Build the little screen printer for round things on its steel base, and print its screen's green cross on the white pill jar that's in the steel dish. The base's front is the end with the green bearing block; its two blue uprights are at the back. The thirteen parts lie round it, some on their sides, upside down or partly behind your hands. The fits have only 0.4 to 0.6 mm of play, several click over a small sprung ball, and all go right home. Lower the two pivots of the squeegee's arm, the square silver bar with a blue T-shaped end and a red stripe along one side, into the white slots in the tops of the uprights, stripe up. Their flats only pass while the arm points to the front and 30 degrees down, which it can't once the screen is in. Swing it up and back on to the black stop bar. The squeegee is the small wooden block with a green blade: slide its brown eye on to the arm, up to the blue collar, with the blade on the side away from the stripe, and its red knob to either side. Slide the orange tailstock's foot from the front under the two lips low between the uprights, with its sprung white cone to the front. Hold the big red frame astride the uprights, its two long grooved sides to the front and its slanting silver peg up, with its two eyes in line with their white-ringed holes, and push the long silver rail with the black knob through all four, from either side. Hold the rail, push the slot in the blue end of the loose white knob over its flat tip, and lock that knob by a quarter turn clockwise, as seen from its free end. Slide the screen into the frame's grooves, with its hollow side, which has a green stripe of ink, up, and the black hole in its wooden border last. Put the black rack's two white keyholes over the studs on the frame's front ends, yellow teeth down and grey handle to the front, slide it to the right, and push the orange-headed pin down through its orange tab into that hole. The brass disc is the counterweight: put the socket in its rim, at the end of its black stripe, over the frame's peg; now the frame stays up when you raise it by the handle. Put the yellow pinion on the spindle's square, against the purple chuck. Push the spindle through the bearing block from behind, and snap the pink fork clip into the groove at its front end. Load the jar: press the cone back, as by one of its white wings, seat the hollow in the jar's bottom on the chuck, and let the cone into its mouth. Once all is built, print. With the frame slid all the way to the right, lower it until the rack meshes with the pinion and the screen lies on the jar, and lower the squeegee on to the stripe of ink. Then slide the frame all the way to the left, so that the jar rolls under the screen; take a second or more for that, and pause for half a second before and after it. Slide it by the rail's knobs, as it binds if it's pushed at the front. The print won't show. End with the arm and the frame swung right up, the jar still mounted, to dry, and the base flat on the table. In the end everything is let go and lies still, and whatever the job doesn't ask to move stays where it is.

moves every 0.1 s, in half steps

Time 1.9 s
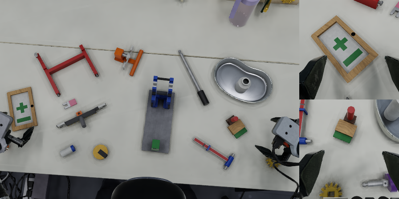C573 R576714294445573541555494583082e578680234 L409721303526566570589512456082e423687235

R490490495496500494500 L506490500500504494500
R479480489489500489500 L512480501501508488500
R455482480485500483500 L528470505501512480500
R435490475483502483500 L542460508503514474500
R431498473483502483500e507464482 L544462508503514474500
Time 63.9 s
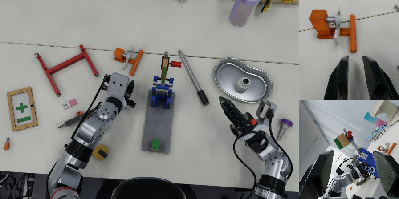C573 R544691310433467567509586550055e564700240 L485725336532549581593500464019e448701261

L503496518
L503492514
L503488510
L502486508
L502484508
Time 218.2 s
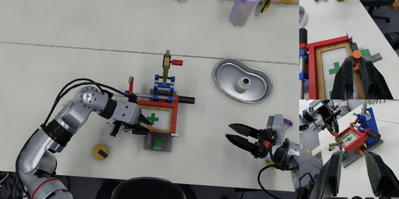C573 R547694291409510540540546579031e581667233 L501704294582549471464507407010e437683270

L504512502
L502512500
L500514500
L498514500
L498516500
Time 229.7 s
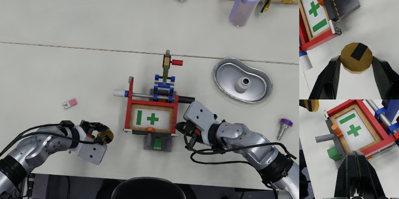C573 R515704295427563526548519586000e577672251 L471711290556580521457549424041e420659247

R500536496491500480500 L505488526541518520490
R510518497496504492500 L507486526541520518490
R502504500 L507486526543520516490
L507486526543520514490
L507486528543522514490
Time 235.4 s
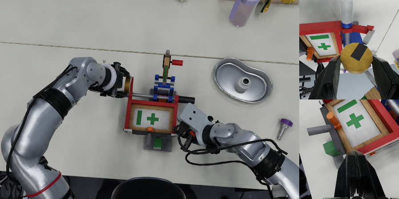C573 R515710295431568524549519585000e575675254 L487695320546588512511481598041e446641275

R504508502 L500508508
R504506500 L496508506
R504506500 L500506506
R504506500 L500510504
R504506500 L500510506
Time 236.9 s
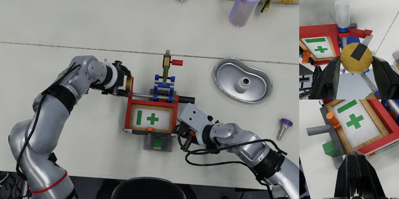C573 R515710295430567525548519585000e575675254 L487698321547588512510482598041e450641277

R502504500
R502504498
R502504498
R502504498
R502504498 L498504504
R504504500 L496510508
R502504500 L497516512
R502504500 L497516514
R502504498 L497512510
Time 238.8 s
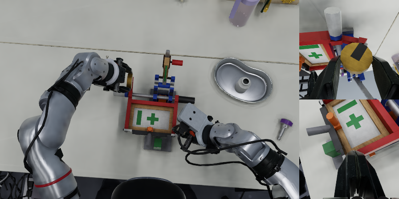C573 R515710295430567525548519585000e575675254 L487701325546588511510482598041e452644279

R504504500
R502504498
R502504498
R502504498
R502504500
R502504498
R502504498
R502504498
R502504500
R502504500
R502504500
R502504498
R502504498
R502504498 L500500502500500500514
R502504498 L500500500500500500512
R502504498 L500500500500500500510
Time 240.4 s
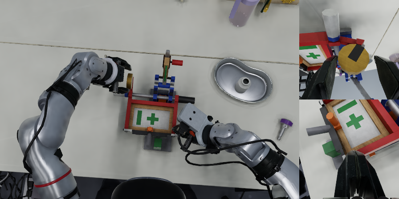C573 R515710295430567525548519586000e575675254 L487701326547587513509481598052e452645279

R502504500 L504502494
R502504500 L504502496
R502504498 L504500496
R502504498 L502496496
R502504498 L498492496
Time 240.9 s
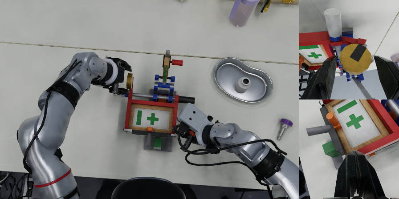C573 R515710295430567525548519586000e575675254 L487701325547587511510482598052e451644279

R506488498 L496488496
R508472498 L494486498
R510460496 L482468497
R502446496502498506500 L470450496
R510438496507502524500 L472454491490490495500
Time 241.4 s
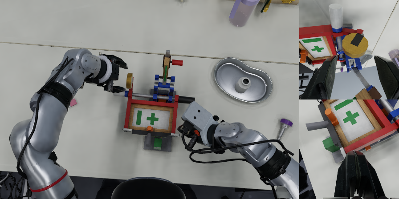C573 R519706294433570525551519584000e577671251 L484694324548587511509482598052e449642277

R526438493508508536500 L481474487477482489500
R540442494512512545500 L493484484469474484500
R546438500517512549500 L499482484469470482500
R554442503521512551500 L501486478467470482495
R559440509525512551500 L503488476469470482495
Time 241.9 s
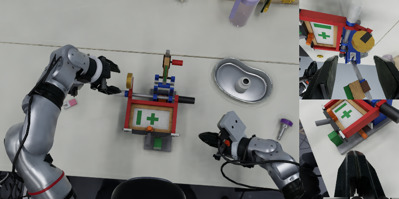C573 R532703289420550534555536575000e581662235 L481691320555583503489504599049e447641276

R535444516526506535500 L505490484479482487500
R541444518526508533500 L507492482479482487494
R552454507520510537500 L509492480475480485494
R548468506513510529500 L509494484481484487500e484508495
R548464506515510529500 L507496482479482485493e482508493
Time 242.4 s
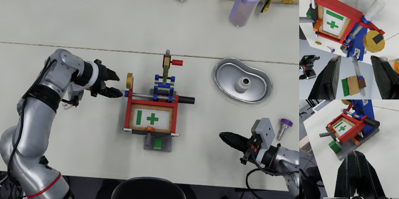C573 R544698289415528545553542574000e581663229 L482690317563578499476521595040e445641274

R558470499514512535500 L507498478475478485494
R566474499514518541500e499548474 L509500472469474484491
R560476499512518543500 L512498469467472482494
R534480498507510528500 L512500467469474482500
R516482501507504514500 L512502467469474482500
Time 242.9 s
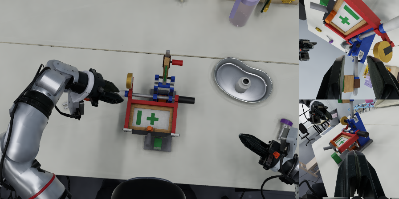C573 R555696289417504556550551570000e580671225 L482691311571570497461543581031e441642272

R502486502506500504500 L512502467467474480500
R502486502506500504500 L514504465467472480500
R500486504506500504500 L512506465467472480500
R500486502506500504500 L514508465465474480500
R500490502 L514510465465474480500
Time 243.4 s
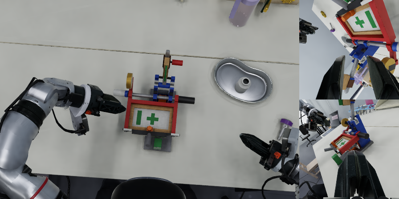C573 R555695289417502556549551570000e580671225 L484692304581559498454565560031e436643269

R500492502 L512512465465474482500
R500496502 L512512463465472482500
L512514463465474482500e473522481
L512514465465472480500
L516510467467474480500
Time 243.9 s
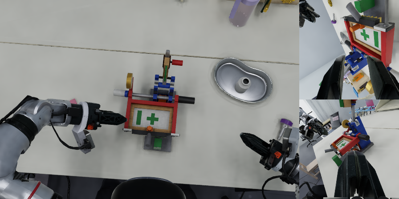C573 R555694289417501556549551571000e580671225 L484696297587549504453582531031e430647264

L520506469469474478500
L516512467467474478500
L514516467465472480500
L514516469465472480500
L512516469467472480500
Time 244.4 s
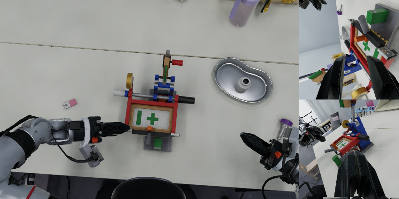C573 R555694289417501556549550571000e580671225 L487699292592538513462592502031e427650261

L512518469465472480500
Re498508494 L512520469465472482500
Re498508494 L513520471465472482500
L513520473465472480500e489526489
L513518475467474480500e490528491
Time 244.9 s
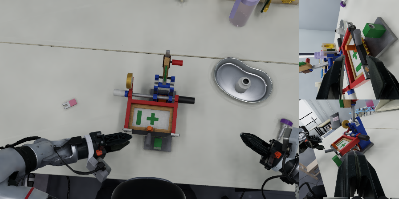C573 R555694289417501556549551571000e580672225 L488705286592531525476593472031e425654259

L513506485479482485500
L514498491485486487500
L511504487481484487500
L511510483477482487500
L511508485481488489500
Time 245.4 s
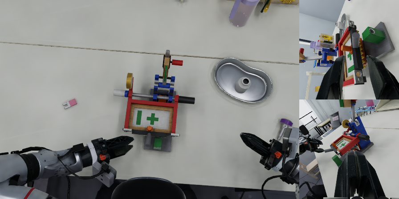C573 R555694289417501556549550571000e580672225 L490707285590527533488591459031e424658258

L511508487479486487500
L513508487475482485500
L513508487475482487500
L509504490482490491500
L505502490490496495500
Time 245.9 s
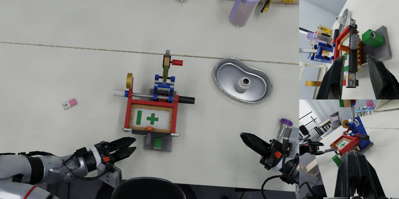C573 R555694289417501556549550571000e580672225 L491708285588525539498586449031e424660260

L505500488492500496500
L505502488492500496500
L505502486492500496500
L505500486494500496500
L503500490
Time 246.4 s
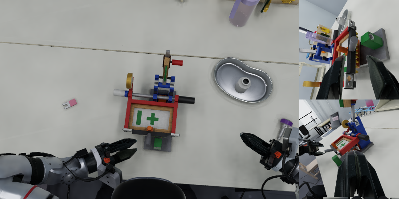C573 R555694289417501556549550571000e580672225 L492708284589525539499585447031e425660260

L502500496
hold
hold
L516502505496500500500
L531506512
L541506520494500498500
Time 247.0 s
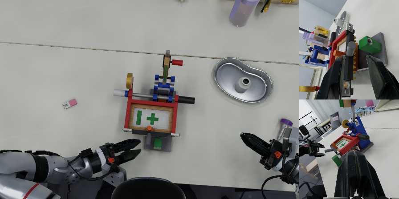C573 R555694289417501556549550571000e580672225 L495709284589526537499583444030e426662263

L541504526496498498500
L531504522
L523504521
L513494515498498500495
L507484512492498498495
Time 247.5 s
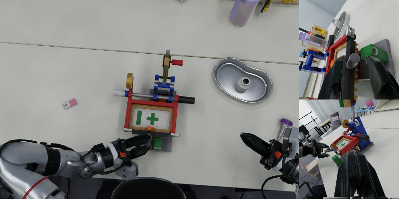C573 R555694289417501556549550571000e580672225 L501710287589527537500581441027e430664268

L503468510484496493494
L504458508477498489494
L505448512469498486494
L505442516465496484494
L507438522461496482495
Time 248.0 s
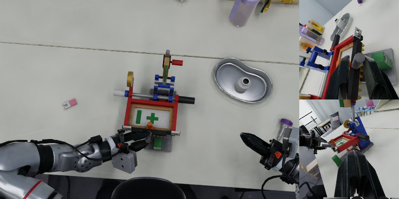C573 R555694289417501556549550571000e580672225 L501702289590529533507565425017e428658265

L507438526461496484500
L508440532461496484500
L506442536461494484500
L506446542461494482500
L504446546463494482500
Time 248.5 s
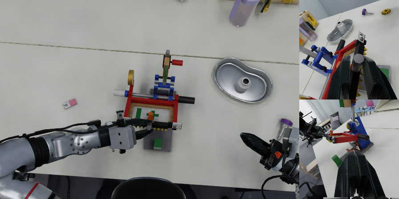C573 R555694289417501556549550571000e580672225 L502692294592530527515537408015e428653264

L505450552463494482500
L507450552463494484500
L507454556463494484500
L507456560463494484500e513500517
L507460560467494484500e515506521
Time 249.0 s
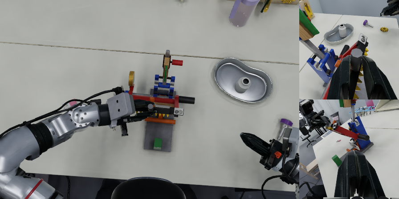C573 R555694289417501556549550571000e580672225 L504686304594528521520504402015e431652267

L505460558471494485500
L504464548479494487500
L502470542483494489500
L504472536490496491500
L504474532492496492500
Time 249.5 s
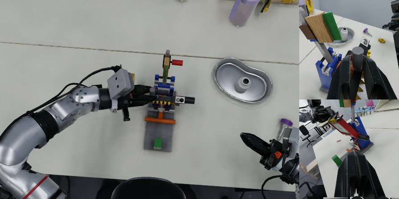C573 R555694289417501556549550571000e580672225 L504683311595526518523485404015e434653271

L503478526496496494500
L503480524494498494500e502512506
L503480524494498494500e502516508
L503480524494498494500
L503482520
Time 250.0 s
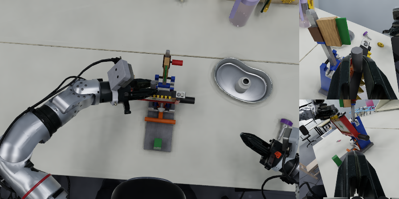C573 R555694289417501556549550571000e580672225 L505682314595524517523476406015e435655273

L501482518498498496500
L501484512
L501484510e498508500
L500484508
L500484508
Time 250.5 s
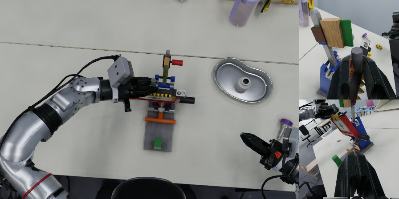C573 R555694289417501556549550571000e580672225 L505682315596523517523473407015e435657273

L500484508506498500500
L500484508506498498500
L500486506
L500490504
L500494502
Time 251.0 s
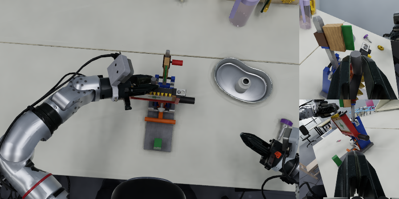C573 R555694289417501556549550571000e580672225 L505681316596523518524475406015e435656273

hold
hold
hold
hold
R506496498500500492500 L500500500500500500513
R512492495499500486500 L500500500500500500513
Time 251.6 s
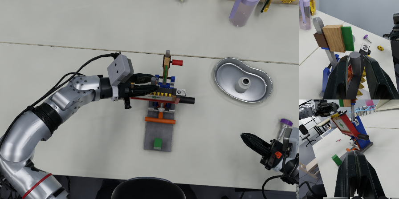C573 R556694289417504556550550571000e580671225 L505680316596523518524475406024e435656273

R531504484497500472500 L492498498500500500507
R547514478498500464500 L484494497
R561530473500500458516 L476492493
R565536471500500458516 L471494489e479508481
R551530477498500468511 L478494491e483512485
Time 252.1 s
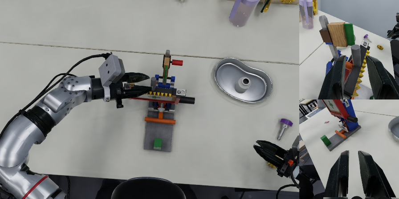C573 R566699283421526556562537570014e580666223 L500680316596522519525474407028e433656271

R551536475496500470517 L478492491
R557542473498500468516 L476484491
R553542473496502470509 L476490493
R551544471495502472517 L463484486494494494500
R549544472495502472516 L449474479489488487500
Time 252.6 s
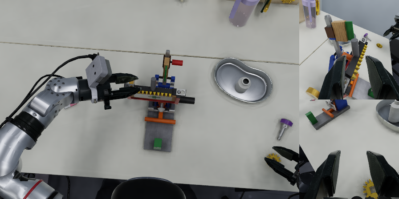C573 R576706279429542556568523569041e580667223 L492677315595522522527474407028e429656265

R553548469494502470509 L441466473485484481500
R552550467492500468517 L442474465485486477500
R553550469492500468516 L438486463483484475500e473500435
R549548470492502470509 L440492465485484477500
R539548474490502470500 L446500467489488479500
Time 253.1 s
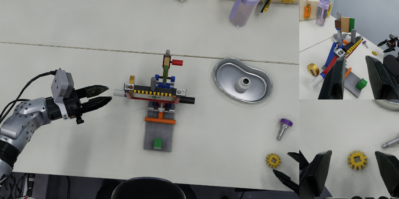C573 R586716274440557556572509568061e580671224 L476674308593512534535459416028e422655251

R531546480492502468500 L446508469493488478500
R527544485492500468500 L440532471491492484500
R517530487495500480500 L463514482495492486500
R507518490494500492500 L465512486501492488500
R506508492 L459524482499490488500e493522478
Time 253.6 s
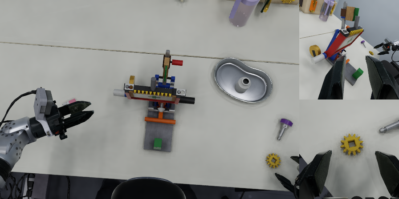C573 R590721273449567555573500568062e580672223 L465684301592508539537447423028e420656245

R504506492 L457520484505492488500e493524482
R506506492 L476488499516496491500
R504506492 L482494503516500497500
R504504494 L480528493
R502502496 L479538489
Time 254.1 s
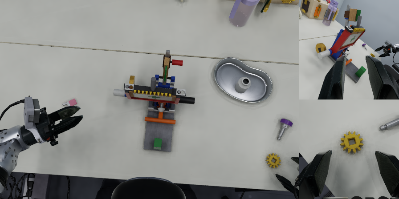C573 R590722272450568554574500568062e580672223 L459686300591500542537451421028e419660243

L481538489
L485534489
L488530491
L490526491e497526488
L490526491e497526486
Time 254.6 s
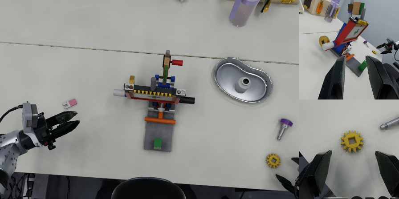C573 R590722272450568554574500568062e580672223 L456692298591501542537450422028e419665242

L490518493
L492512496
L496514494
L498510494
L500508494
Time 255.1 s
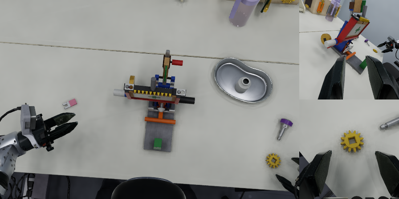C573 R590722272450568554574500568062e580672223 L455693298591501542537451421028e418668241

L500506496
L500508496
L500508496
L500506496
L500506496
L500504496
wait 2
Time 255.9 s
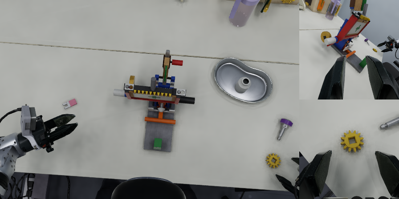C573 R590722272450568554574500568062e580672224 L455694297591502542537449422028e418668241

hold
hold
R492510508
R487520517
R479528523
R477534521
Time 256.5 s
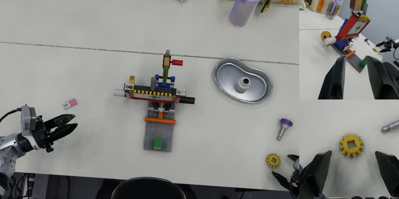C573 R588725275450568554574500568062e580674224 L455694297591502542538450422028e418667241

R481528515
R485522513
R488514509
R491510510
R492506508
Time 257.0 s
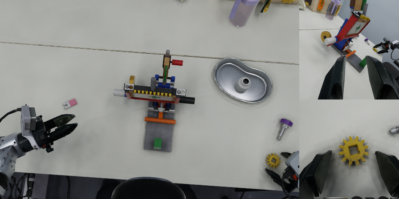C573 R586729277450569553573501568062e579676225 L455694297591502542538450422028e418667241

R494506506
R494504504
R494504502
R496504502500502500460
R496504502500502500460
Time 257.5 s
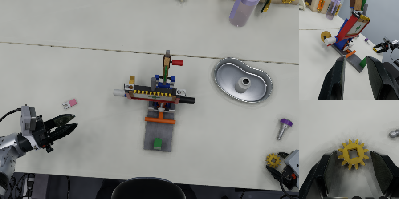C573 R585729278450568554573500568044e579676226 L455694297591502542538450422028e418667241

R498504500500502500460
R500504500500502500460
R500504500500502500460
R500504500500502500460
R500496500
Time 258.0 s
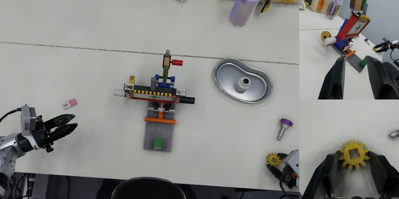C573 R585729278450568554573500568040e579675225 L455694297591502542538450422028e418667241

R500488500
R500466500
R496444504
R495450514506498502490
R493468520508498504490
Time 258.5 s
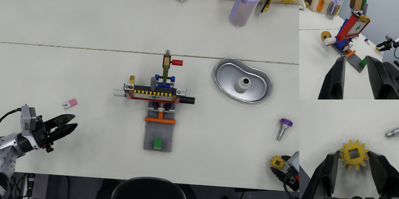C573 R586724276451570552574501568040e580669224 L455694297591502542538450422028e418667241

R495484516508500504490
R499490510506500502490
R499490510
R498492508
R498492506
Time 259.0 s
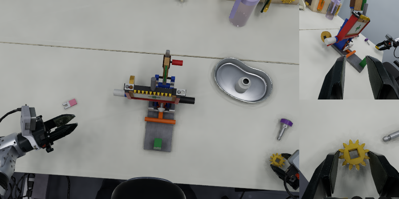C573 R586723277451569553574500568040e580669224 L455694297591502542538450422028e418667241

R498494504
hold
hold
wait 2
R494492500496498506490 L504492500506498502500
R490482503495496512490 L508486498514496503500
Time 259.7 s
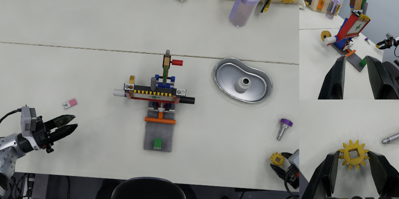C573 R585721277449568553573502568040e580669224 L455695296590503543538451422028e418667240

R470470506489494527490 L528480493528492505500
R454464508486494535490 L544476494540488504500
R436464509482492541490 L560478489548488504508e499524474
R425464512480490541490 L565482485550490505508e501542472
R448478507485494529490 L546488490534494504505
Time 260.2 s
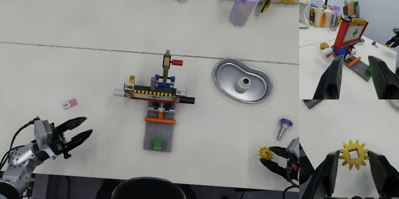C573 R574714280430557542565526571040e581666227 L464693294586494550547474416035e418670236

R446482503485494527490 L546490490532494506509
R436480507486494531490 L551498485534492504509
R442480507487494527490 L549498483528494503500
R440480507487494527490 L551500481528496505509
R432478507485492529490 L555502481530494504508
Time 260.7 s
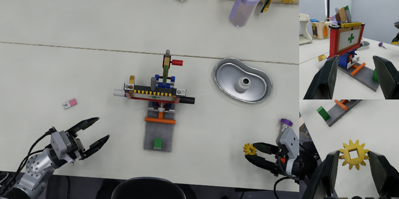C573 R562709282418546535555545571040e581666230 L474692292584487553553496415050e420677233

R434480509487492527490 L553502481528496503500
R434482507485494527490 L553504479528496505509
R428482508483494529490 L555502481528494505509
R426478510485494529490 L555502481528494505500
R426480508485494527490 L555502481528496507500
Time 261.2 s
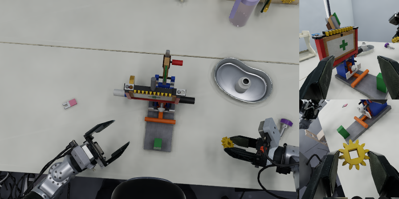C573 R547704285408530527540560569040e581669233 L484693289581478554558517420060e424688231

R422478508485494527490 L555502483528496505500
R418476510485492527490 L555500483528496505500
R416476510485492525490 L553500487528494505500
R416478508487492523490 L552500493528494507500
R416478508487492523490 L554496495528494505500
